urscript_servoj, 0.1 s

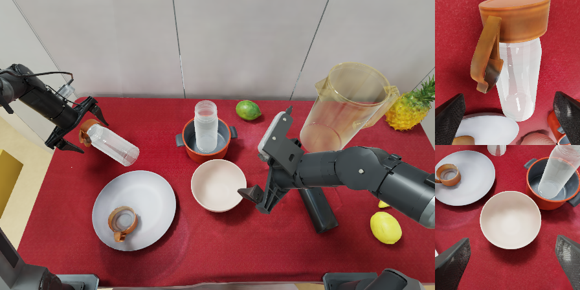R joints 33 70 -41 31 33 -50, 228 -91 215, 32 56 -76, 86 -50 0, 90. L joints 18 123 -87 -24 64 -23, 402 337 95, 3 -34 -94, 76 -60 24, 93. Camera -2 -1 702, 53 -2 -85, -1 -100 2
servoj([0.5746, 1.2300, -0.7148, 0.5332, 0.5714, -0.8730]) # right
rq_move(26) # right
servoj([0.3080, 2.1478, -1.5125, -0.4140, 1.1203, -0.3937]) # left
rq_move(16) # left

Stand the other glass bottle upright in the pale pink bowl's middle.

rq_move(25) # right
servoj([0.3225, 2.1712, -1.5733, -0.4299, 1.1674, -0.4178]) # left
rq_move(15) # left
